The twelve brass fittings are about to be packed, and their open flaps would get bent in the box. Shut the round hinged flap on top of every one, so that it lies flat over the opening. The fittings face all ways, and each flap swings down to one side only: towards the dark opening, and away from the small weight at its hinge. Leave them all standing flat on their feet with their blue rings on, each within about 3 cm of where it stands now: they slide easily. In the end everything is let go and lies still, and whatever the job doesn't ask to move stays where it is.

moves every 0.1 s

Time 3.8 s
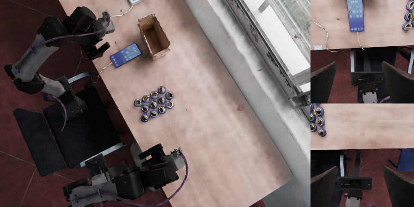C581 R501744228541588524547502412087 L439744348542588522545501411087

R503509512501497497460
R507518523501493495460
R506522531502491494460
R501511520501494495460
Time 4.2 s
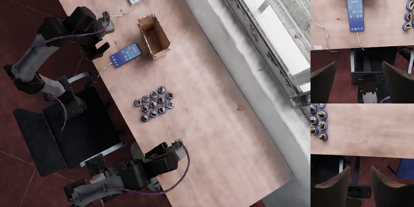C581 R504752236541587528554501416029 L439744348542588522545501411087

R497510519502495494461
R498513524504494491482
R496519529504493491500
R495512518502495494500
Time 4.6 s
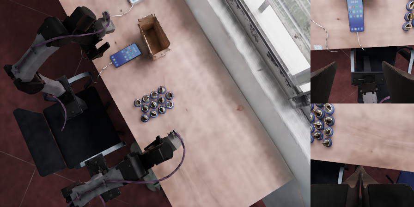C581 R504759245545582535561500421000 L439744348542588522545501411087

R494514517502496495500
R495516520503495492500
R491522525504494492500
R492514516503496495500
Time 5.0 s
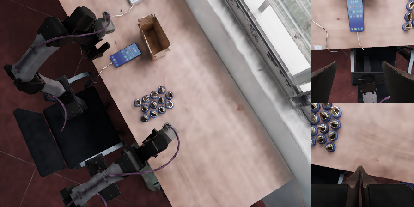C581 R503767252546579541567499426000 L439744348542588522545501411087

R491515514503497495500
R491516517505496492500
R485523521505494492500
R488515512503496495500
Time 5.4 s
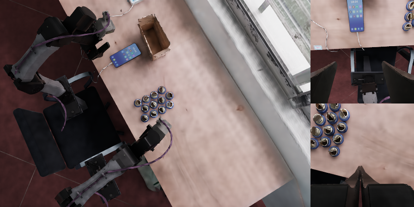C581 R499776259548574547572498431000 L439744348542588522545501411087

R487517510503497495500
R487518512505497493500
R481525514506495493500
R487517508504497495500
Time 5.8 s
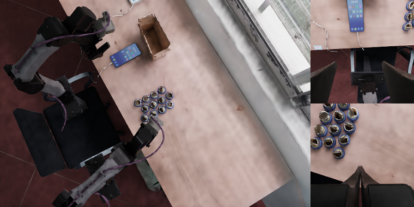C581 R495783263549569553575497434000 L439744348542588522545501411087

R486518504504498495500
R485519505507498493500
R479527504507497494500
R485519501504498496500
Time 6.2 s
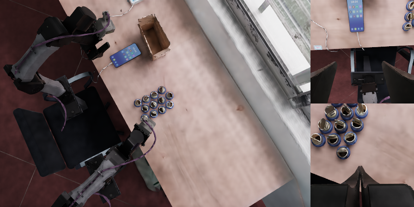C581 R488794265550563560579496438000 L439744348542588522545501411087

R486519497504499496500
R487517497507500494500
R484520494507499495500
R486519494505500496500
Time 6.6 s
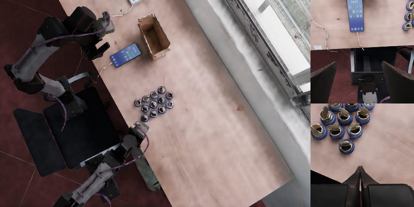C581 R483802264551557564580496440000 L439744348542588522545501411087

R493507503504500498500
R499497511504500499500
R503491514504501500500
R504490514503501500500
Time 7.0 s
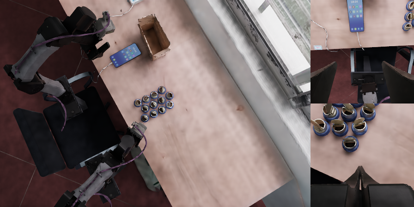C581 R481806265549557566581498441000 L439744348542588522545501411087

R506486514504501499500
R508482516505501498500
R508481517506501497500
R508481517506500497500
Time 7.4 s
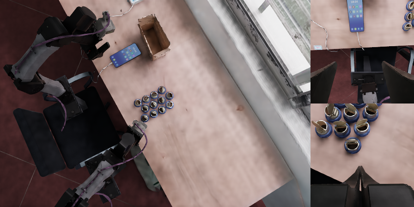C581 R481806266549557566581499441000 L439744348542588522545501411087

R507481516505501497500
R507481515505501498500
R507482514505501497500
R508483511504501497500
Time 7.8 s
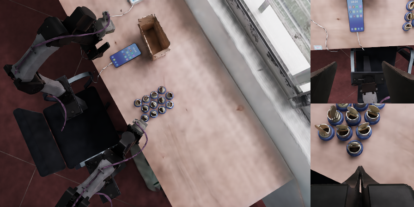C581 R481805268548557567581500441000 L439744348542588522545501411087

R507484510504501497500
R507484509504501497500
R507484509504501497500
R507484509504501497500
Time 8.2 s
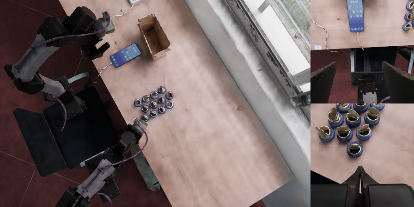C581 R482804269549556567581501441000 L439744348542588522545501411087

R506487508503501497500
R504492505
R502497502
hold
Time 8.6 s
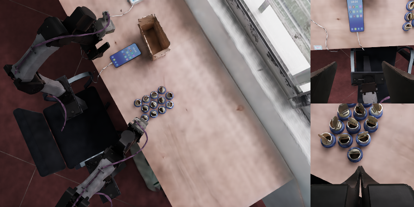C581 R483802271550553568580500440000 L439744348542588522545501411087

hold
hold
R506501511499497499500
R511504523498495497500
R513508528498495497500
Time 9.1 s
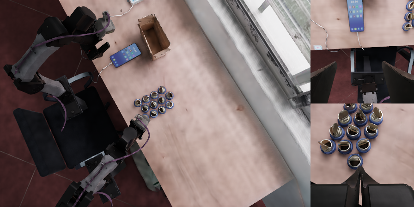C581 R486802276550552569581499441000 L439744348542588522545501411087

R510511527498495498500
R504510518499497501500
R499508512500498503500
R497505506
